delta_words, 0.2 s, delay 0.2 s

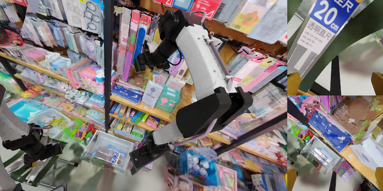R 80 255 440, -23 88 41, 89 1 46, 94. L -362 761 161, 6 100 -5, 84 -2 55, 85. Camera 563, 16 69 70, 97 -23 0

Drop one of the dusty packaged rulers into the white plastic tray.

R right 0 L left 38 up 5 away 13 tipaway 3 cw 34 tipleft 1 close 5
